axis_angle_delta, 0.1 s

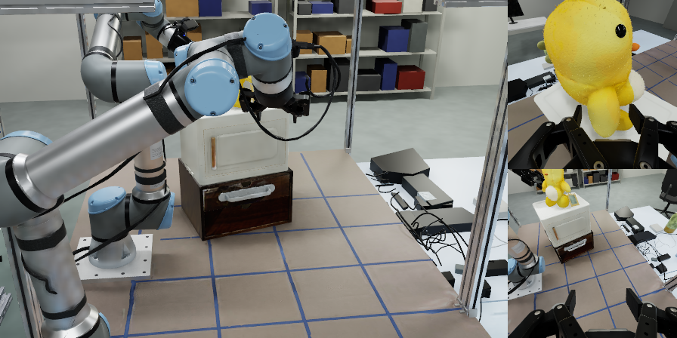R 453 -74 620, 19 69 -70, 96 -29 -2, 74. L 358 668 548, 72 -46 -52, -53 -85 1, 72. Camera 256 -1149 988, 12 90 -41, 99 -13 0

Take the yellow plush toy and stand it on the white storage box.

right position: 0.0 0.0 0.0; rotation: 0.27 -0.96 -0.08 0.1; gripper: 7.5
left position: -0.4 0.1 0.3; rotation: -0.73 -0.26 0.63 0.1; gripper: 7.5
